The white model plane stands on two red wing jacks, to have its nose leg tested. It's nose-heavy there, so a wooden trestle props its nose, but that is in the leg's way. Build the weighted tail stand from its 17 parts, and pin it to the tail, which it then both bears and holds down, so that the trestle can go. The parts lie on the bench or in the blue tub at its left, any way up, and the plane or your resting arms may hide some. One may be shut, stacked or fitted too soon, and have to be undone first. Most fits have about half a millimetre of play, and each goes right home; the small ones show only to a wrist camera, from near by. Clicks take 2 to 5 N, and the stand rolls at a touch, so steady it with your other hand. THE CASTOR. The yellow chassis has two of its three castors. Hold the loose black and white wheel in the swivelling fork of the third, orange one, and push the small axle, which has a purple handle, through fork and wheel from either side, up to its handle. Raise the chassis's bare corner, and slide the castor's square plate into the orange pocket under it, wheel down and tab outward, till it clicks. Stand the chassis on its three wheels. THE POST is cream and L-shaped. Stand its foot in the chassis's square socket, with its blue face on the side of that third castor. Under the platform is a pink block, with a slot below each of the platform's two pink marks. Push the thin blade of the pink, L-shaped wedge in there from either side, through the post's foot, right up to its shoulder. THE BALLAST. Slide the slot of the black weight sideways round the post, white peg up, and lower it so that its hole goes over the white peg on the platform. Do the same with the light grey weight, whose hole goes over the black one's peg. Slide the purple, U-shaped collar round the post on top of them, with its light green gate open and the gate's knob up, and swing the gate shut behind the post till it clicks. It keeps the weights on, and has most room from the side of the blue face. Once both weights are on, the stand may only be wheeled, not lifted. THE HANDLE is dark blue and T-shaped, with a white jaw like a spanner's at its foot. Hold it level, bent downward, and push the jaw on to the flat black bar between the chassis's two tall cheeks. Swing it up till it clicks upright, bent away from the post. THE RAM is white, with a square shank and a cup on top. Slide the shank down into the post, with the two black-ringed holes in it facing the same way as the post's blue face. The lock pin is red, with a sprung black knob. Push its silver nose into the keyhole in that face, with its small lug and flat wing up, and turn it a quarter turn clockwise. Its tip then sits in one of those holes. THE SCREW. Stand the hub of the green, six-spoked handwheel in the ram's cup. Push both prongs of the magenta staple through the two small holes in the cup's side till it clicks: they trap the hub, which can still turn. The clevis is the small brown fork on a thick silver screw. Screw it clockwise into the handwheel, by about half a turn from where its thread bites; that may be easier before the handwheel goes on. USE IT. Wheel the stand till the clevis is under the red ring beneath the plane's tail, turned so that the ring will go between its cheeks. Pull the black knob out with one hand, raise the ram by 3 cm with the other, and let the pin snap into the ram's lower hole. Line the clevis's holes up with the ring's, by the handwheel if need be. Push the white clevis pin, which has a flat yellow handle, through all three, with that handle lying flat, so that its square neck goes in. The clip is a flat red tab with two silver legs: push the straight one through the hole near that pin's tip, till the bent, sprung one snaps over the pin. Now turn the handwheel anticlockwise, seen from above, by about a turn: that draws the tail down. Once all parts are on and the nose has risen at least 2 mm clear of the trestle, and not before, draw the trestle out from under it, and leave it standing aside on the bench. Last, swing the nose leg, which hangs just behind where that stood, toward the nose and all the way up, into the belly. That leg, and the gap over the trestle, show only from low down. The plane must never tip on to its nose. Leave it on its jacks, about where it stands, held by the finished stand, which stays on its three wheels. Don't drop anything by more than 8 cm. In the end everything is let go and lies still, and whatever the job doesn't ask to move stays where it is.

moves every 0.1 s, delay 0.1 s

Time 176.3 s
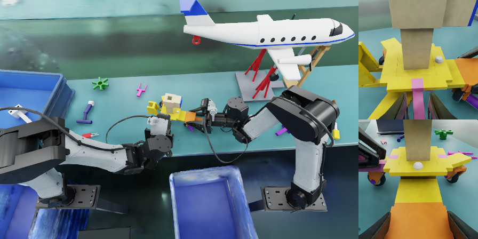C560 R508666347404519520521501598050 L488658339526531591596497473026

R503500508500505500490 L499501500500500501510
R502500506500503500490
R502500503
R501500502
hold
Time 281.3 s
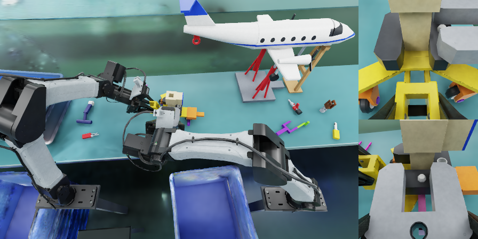C560 R489652335508551586600500491082 L475658355586551493492500400032

R505499502
R504499502
R504499501
R504499501
R503499502
R502499502
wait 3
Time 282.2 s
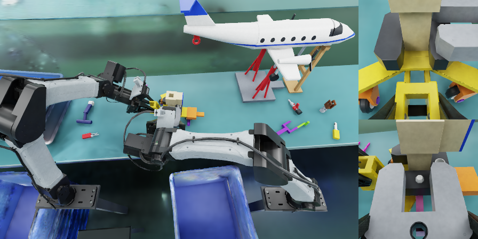C560 R490652335509551586600499490082 L475658355586551493492500400032

hold
hold
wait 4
R500499500
R501499501
R502498502
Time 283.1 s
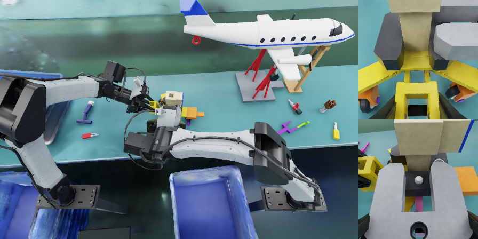C560 R490651336509552585599500490082 L475658355586551493492500400032

R502498502
R502498503
R501498503
R501498504
R500497505
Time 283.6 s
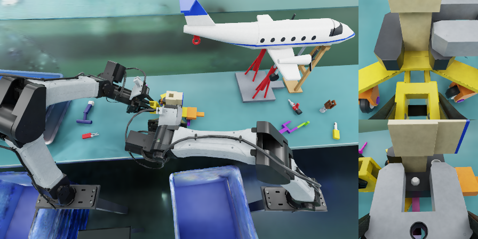C560 R491651336509553584599500489082 L475658355586551493492500400032

R500497505
R500497505
R500497506
R500497507
R500497507
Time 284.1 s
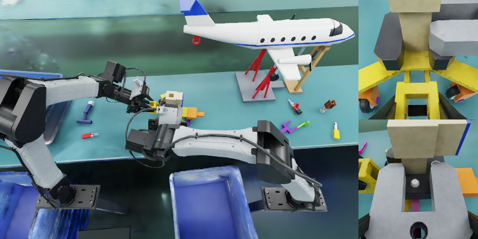C560 R491651337509553584599500490082 L475658355586551493492500400032

R500496507
R500496508
R500496509
R500496510
R500496509
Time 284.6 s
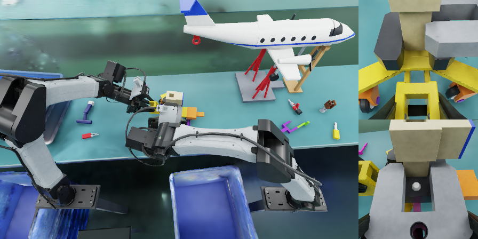C560 R491651338509553584599500490082 L475658355586551493492500400032

R501496508
R501496507
R501496507
R501496506
R501496506
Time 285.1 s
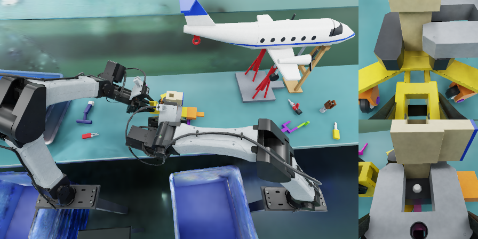C560 R491651339508554584600500490082 L475658355586551493492500400032

R501496505
R501496503
R501496502
R501496502
R500496502
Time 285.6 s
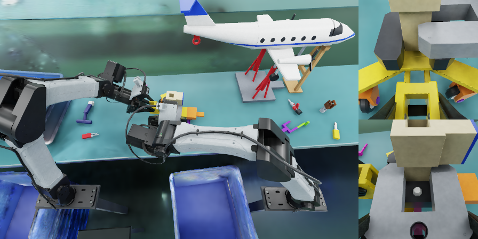C560 R491651340508554584600499491082 L475658355586551493492500400032

R500496502
R500496502
R500496502
R500496502
R500497502
R500497502
R500497502
R500498501
R500498501
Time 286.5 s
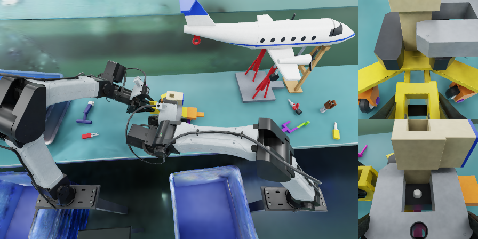C560 R491651340509553585600499490082 L475658355586551492491500400032

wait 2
R500498502
R500497503
R500497505
R501496505500501501490
R501495506
R501496506
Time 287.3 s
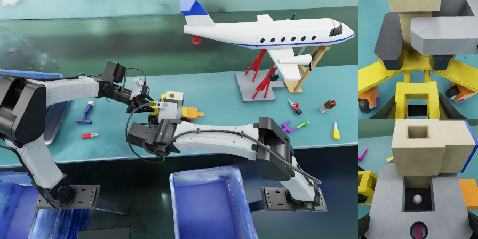C560 R491650341509552585599500490082 L475658355586551492491500400032

R501497506
R501498507
R501499509
R501499509
R501500508
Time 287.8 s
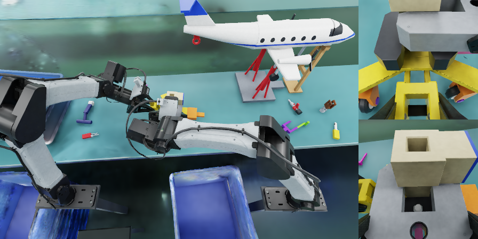C560 R491649344509551586599500489082 L475658355586551492491500400032

R501500508
R501501508
R501501508
R501501508
R501502508
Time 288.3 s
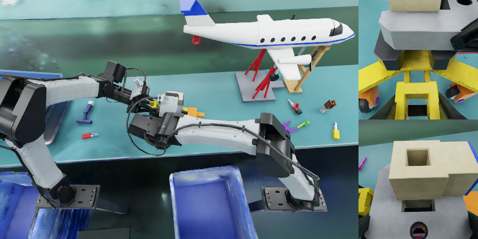C560 R492649347509551586599501489082 L475658355586551492491500400032

R501502507
R501502506
R501502505
R501502505
R501502504
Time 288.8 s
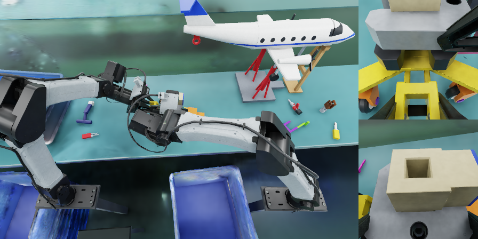C560 R492649349509551586599501489082 L475658355586551492491500400032

R500502502
R500502501
R500502501
R500502501
R500502501
R500502501
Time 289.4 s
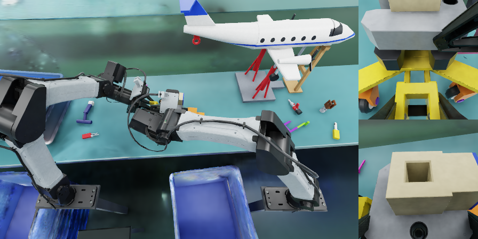C560 R492649350509551585599500489082 L475658355586550492491500400032

R500502501
hold
hold
hold
hold
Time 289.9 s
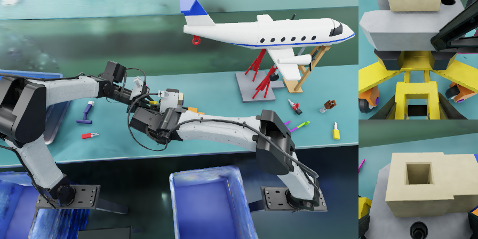C560 R492649350509552585599500489082 L475658355586550492491500400032

hold
R500503499
R500504499499500501490
R500506499
R500507498
R501508498
R501510498
R501511497
R502512497
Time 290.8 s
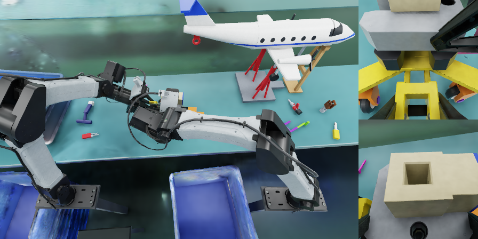C560 R492649350508552585599502489082 L475658355586550493492500400032

R502512496
R502512496
R502511496
R502511496
R502511496
R502511496
R502509497
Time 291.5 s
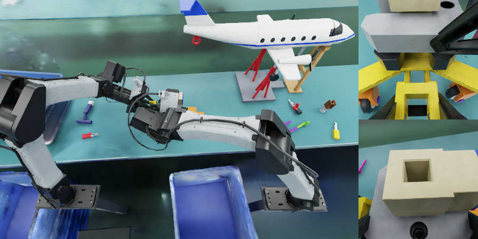C560 R492650350508552585599502489082 L475658355586550493492500400032

R502508497
R502506497
R501505497
R501503498
R501502499
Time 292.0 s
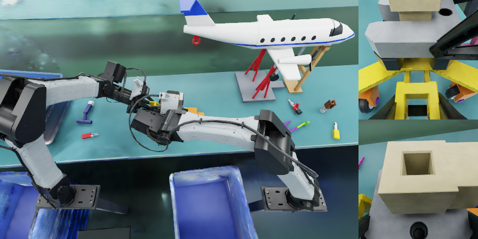C560 R492651350509552585599501489082 L475658355586550492491500400032

R500502499
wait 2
R500500500
R500499500
R500499500499500500514
hold
R499499500500500501496
R495500499498499502489
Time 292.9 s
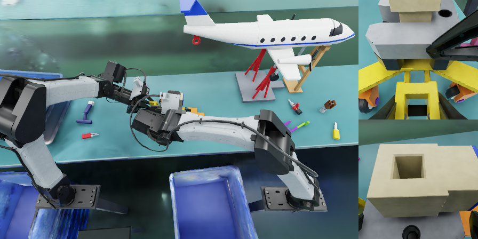C560 R493651350510551585599500488092 L475658355586550492491500400032

R497500499498499501495
L498500502
L498500502
L498500502
R498500500499500501514 L499500502
R498500500499500501514 L499500502
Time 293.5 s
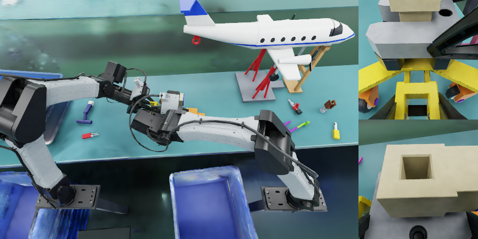C560 R493651350510552585599500488087 L475658355586550492491500400032

R496500500500500502507
R495500499
R495500498
R496501498
R496501498
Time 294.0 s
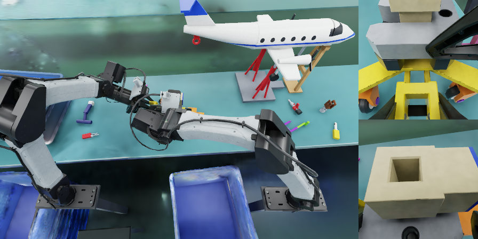C560 R493651350511552585599500488097 L475658355586550492491500400032

R497502498
R497496484
R497490471499499499500
R497489474
R495486471
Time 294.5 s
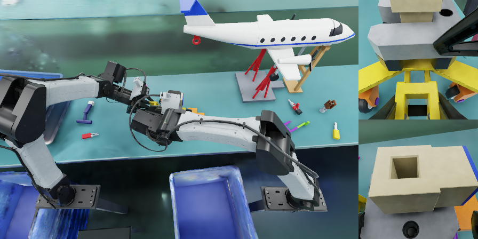C560 R494649347511553584599499487098 L475658355586550492491500400032

R495483471
R498478474502502503500
R499476476504503505500
R506469475507507508500
R512460473510510510500
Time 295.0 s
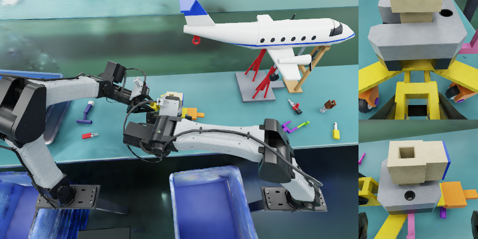C560 R494642337513552584599498486098 L475658355586550492491500400032

R520470485509511510500
R527487500506512508500
R538501510502512502500
R533500510500509500500
R536501511499509499500
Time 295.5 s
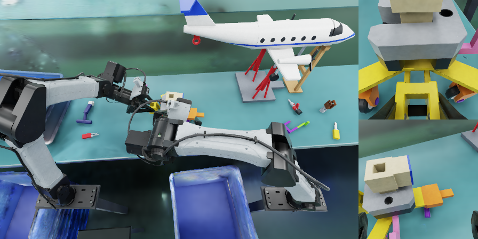C560 R502635333521548585596504474098 L475658355586550492491500400032

R541504508498509498500
R548508508497510496500
R536506506497507497500
R536507503496507498460
R540510501495508497460
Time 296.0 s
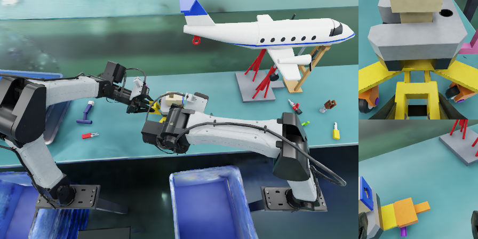C560 R516637338532547582593501463087 L475658355586550492491500400032

R547513502494510497472
R536510501495508499489
R536511498495508499495
R540512496495509498500
R547514497494510498500
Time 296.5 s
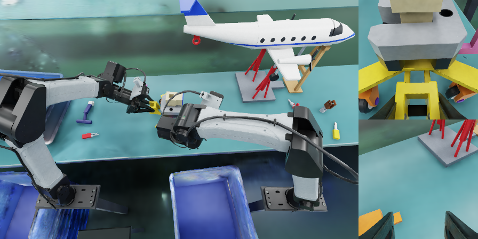C560 R529640340542549576588496454048 L475658355586550492491500400032

R535511497495508499500
R536511494495508499500
R539513491495509499500
R547515491494511498500
R535511493496508499500
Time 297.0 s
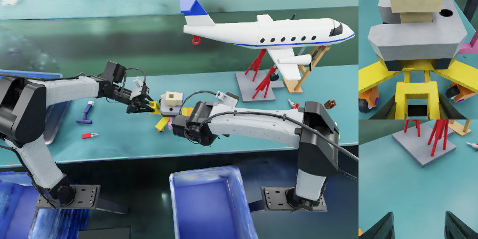C560 R544644340552550569582491444048 L475658355586550492491500400032

R535511490496508500500
R540513487495509499500
R548515486494511498500
R535512489495508499500
R534512486496508499500
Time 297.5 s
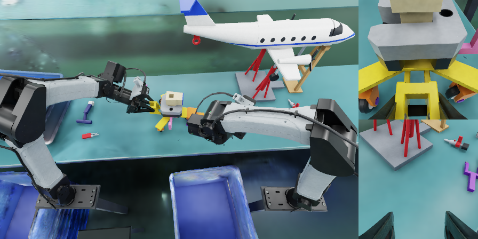C560 R558647338561551561575488435048 L475658355586550492491500400032

R538513483495509499500
R547516481495511498500
R535512485496509499500
R534515485497509500500
R537519484498510501500
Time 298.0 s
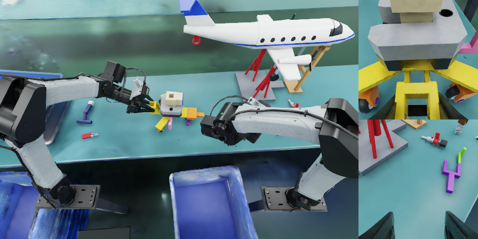C560 R571651335567552553568485428048 L475658355586550492491500400032

R543521481497512501500
R542525484500512502500
R539529488502512504500
R536528489502511503500
R529520489501508501500
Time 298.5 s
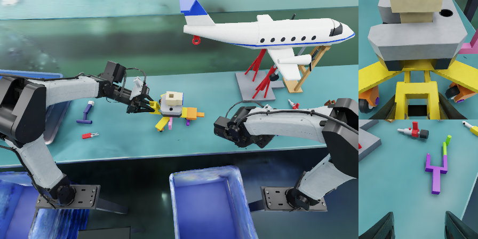C560 R584660332572553545557492418048 L475658355586550492491500400032

R525516491501506500500
R523514493502505499500
R522513494501504498500
R520511494501503497500
R518509494500502496500
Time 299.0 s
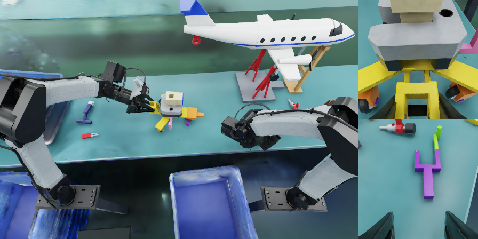C560 R591666332573554542550499414048 L475658355586550492491500400032

R517508493499502496500
R517509493499502496500
R517510493499502496500
R517510492498502496500
R515509491497501495500
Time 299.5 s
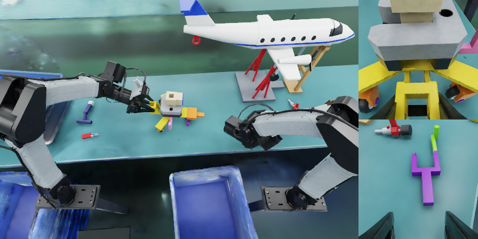C560 R594668333574553542547504412048 L475658355586550492491500400032

R513507491496500495500
R511506491495500495500
R510506491495500495500
R509506491495499496500
R509506491496499496500
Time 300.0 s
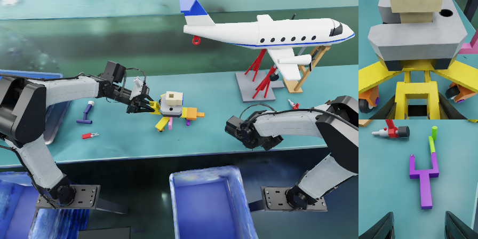C560 R595669333575552541546504412048 L475658355586550492491500400032

R508505493496500496500
R505502496497500497500
R503501498
R501500498
R501500498
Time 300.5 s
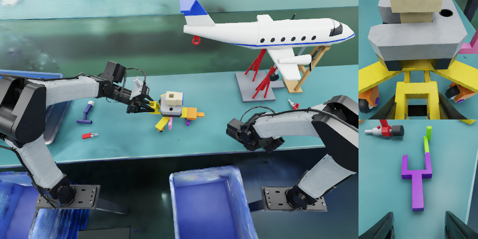C560 R597670331576551540547500411048 L475658355586550492491500400032

hold
hold
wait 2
R503506506501498501500
R507511511501497501500
R507508510500497500500
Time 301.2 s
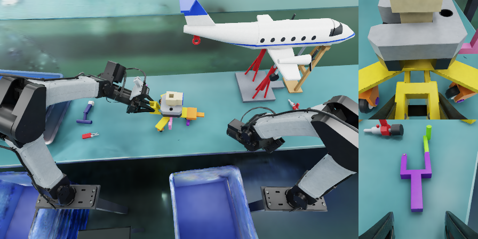C560 R598672332576551541547501412048 L475658355586550492491500400032

R510505507498497498500
R510505507499498498500
R510504506
R508502506
R507502505
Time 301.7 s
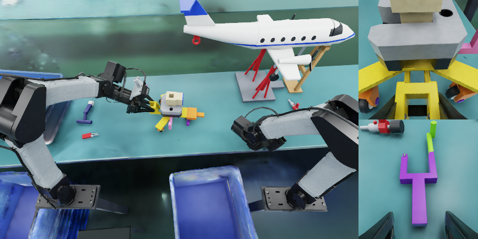C560 R602676334575551542548500412048 L475658355586550492491500400032

R507503504
R507503504
R506501504
R505500503499500499500
R504500503
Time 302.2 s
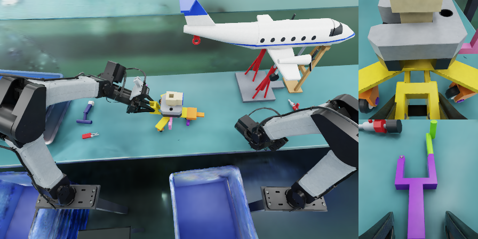C560 R605677335576550541548499413048 L475658355586550492491500400032

R502500503
R501500502
hold
R500500502
R499501502
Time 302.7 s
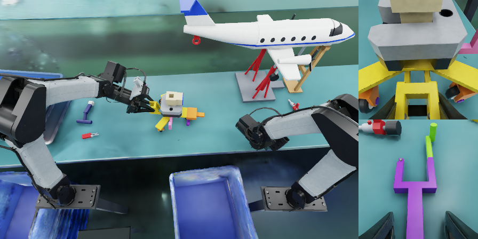C560 R606677336576550541549497413048 L475658355586550492491500400032

R499501502501500501476
R499501502501500501476
R500500501500500501489
hold
hold
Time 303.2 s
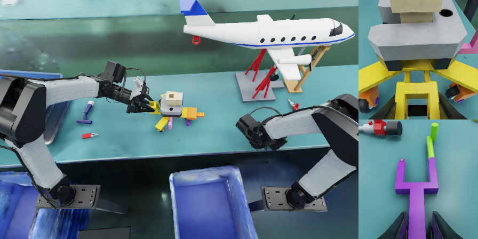C560 R606677336576550541549498413025 L475658355586550492491500400032

hold
R499500500500500501481
R499500500500500501481
R499500500500500501493
R499500500500500501493
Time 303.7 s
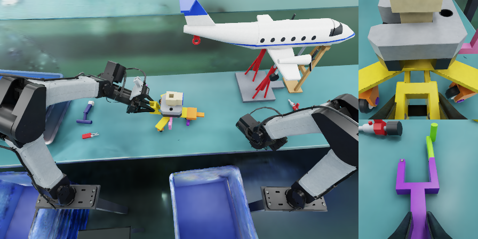C560 R606677336576550541549498413014 L475658355586550492491500400032

R499500500500500501493
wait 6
R499486499498499499490 L492502499500506501490
R498471497495498498490 L485503497499511501490
R496473502 L488505499502511499490
R482473516499492503490 L491506506505511497490
R473474520493486504490 L493504509504510497490
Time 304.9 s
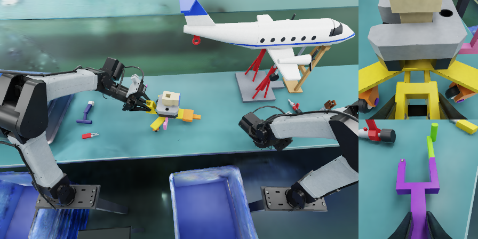C560 R607672333576553538549492413013 L471657355584552485485497401032

R465475520490481505490 L495504507504508497490
R460480519488478505490 L496504504503505497490
R460486514486476505490 L498504499501503497490
R460488513487475505490 L499503497499502498490
R458488513489474506490 L499504496498502498490
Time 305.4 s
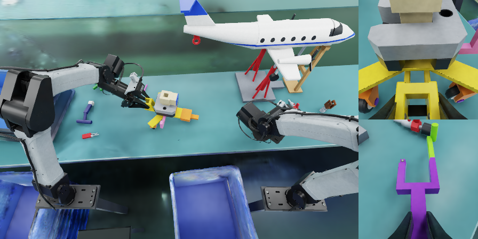C560 R595666338561565545568486428013 L470657358583552482478502403032

R456487513490474507490 L499504497498501498490
R454486514493473508490 L500503497
R452484514495473508490 L500502497
R451482514497472508490 L500502497
R450481514498472508490 L500502497
